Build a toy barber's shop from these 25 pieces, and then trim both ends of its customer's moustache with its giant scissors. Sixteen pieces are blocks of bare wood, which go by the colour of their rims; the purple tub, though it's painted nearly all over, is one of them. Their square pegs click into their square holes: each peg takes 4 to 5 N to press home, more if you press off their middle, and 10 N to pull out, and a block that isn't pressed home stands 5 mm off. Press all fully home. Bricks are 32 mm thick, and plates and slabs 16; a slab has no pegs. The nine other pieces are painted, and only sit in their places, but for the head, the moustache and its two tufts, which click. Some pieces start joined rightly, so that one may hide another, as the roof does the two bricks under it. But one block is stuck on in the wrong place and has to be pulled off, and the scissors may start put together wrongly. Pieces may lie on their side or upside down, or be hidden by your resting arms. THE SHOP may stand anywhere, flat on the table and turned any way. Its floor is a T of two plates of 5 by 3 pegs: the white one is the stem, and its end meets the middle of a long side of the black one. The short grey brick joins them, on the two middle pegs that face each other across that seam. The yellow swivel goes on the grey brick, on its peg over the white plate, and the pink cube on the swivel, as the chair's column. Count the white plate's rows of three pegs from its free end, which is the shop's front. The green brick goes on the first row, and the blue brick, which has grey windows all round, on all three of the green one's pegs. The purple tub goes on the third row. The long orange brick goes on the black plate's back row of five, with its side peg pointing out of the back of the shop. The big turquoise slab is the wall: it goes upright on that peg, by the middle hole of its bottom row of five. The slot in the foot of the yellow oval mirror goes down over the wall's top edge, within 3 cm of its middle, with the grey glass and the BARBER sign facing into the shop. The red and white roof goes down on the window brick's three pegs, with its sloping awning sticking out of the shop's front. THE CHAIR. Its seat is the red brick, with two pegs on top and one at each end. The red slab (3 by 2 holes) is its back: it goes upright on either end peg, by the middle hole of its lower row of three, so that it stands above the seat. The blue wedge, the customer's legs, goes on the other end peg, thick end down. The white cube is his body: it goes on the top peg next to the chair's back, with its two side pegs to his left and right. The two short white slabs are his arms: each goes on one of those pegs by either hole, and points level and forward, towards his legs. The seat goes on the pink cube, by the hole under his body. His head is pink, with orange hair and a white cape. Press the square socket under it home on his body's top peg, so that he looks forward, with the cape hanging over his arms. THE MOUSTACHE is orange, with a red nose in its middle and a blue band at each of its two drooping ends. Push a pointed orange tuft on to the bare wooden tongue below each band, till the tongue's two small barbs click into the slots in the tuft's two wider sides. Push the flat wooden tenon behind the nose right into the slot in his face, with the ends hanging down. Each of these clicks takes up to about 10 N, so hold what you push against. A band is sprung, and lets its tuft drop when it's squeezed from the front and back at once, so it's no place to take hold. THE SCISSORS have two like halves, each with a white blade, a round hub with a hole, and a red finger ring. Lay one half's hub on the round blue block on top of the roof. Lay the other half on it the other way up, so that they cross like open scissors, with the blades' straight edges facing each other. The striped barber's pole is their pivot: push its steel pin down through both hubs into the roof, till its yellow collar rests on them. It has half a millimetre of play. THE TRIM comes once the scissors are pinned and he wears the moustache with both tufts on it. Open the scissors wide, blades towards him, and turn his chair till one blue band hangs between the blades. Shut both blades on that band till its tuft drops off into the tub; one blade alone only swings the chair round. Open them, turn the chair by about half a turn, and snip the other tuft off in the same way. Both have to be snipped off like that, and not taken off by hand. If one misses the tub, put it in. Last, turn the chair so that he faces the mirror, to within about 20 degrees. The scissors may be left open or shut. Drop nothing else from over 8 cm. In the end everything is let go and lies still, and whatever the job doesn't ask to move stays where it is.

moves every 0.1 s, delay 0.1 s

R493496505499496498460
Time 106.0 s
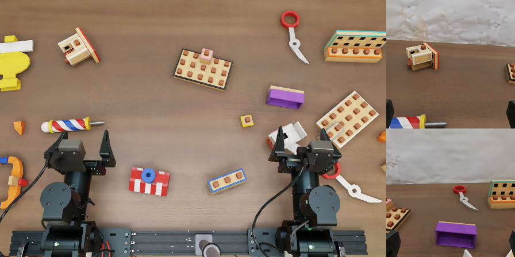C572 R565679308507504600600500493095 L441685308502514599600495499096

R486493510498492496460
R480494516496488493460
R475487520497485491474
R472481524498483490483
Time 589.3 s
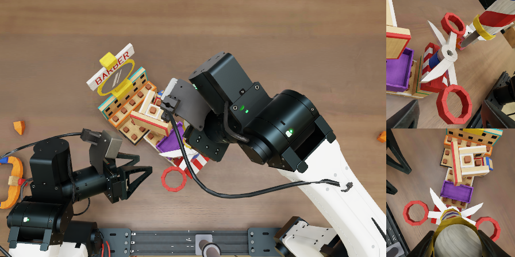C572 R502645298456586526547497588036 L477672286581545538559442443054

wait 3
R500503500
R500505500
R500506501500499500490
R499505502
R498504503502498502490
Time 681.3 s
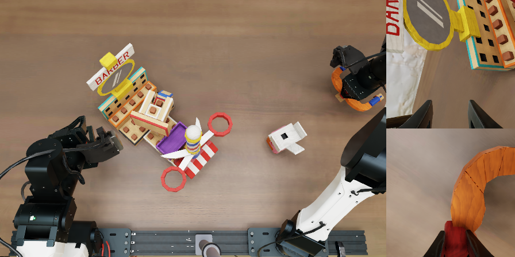C572 R605701338491599506584505555019 L442678311504549587530583452032

R487516481489504514490 L491491503501495498500
R485515483490503514490 L492490504502495498500
R486514485490503513490 L492489504502495498500
R485510485491502512490 L492489504502495499500
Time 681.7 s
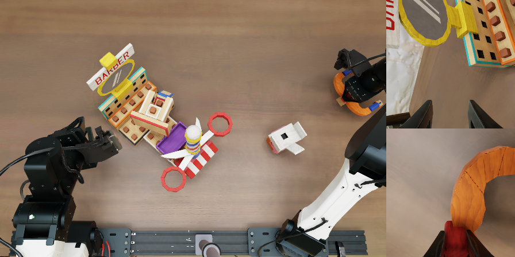C572 R608706338486599503586511550019 L441678311504551586531581451032

R483508485492501511490 L492489504502495499500
R482507485493500510490 L492488505502495499500
R482509485493500510490 L492488505502495499500
R481512485493500510490 L492488505502495499500
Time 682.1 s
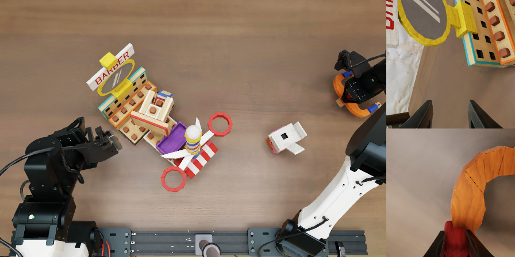C572 R608708338485599502586512549019 L441679311504551586531581450032

R481514483492500511490 L492488505503495499500
R480513482492500511490 L492487505503495499500
R481510483492500511490 L492487505503495499500
R481508482492500510490 L492487505503495499500
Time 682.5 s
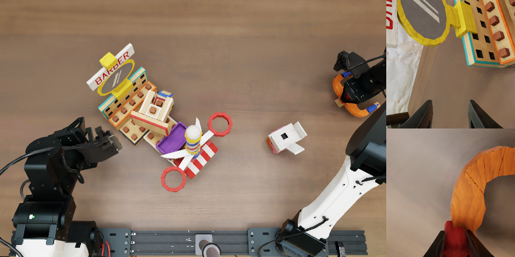C572 R608710338485599503586511549019 L441679311504551586531581450032

R481506482492500510490 L492487505503495499500
R481506482492500510490 L492487505503495499500
R481506482491500510490 L492489504502496500500
R480506481491500511490 L493493503502497500500
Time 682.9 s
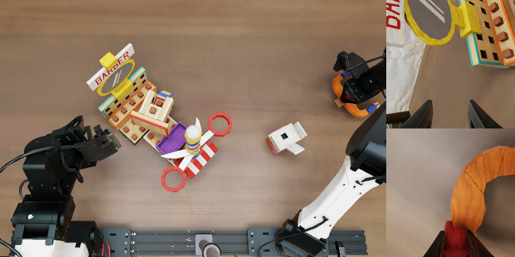C572 R608711339485599503586511549019 L441677311503550586532581452032

R480506481491500511490 L495497502
R480505481491500510490 L498498501
R481505481492500510490 L499498501
R480505481492500510490 L499498501
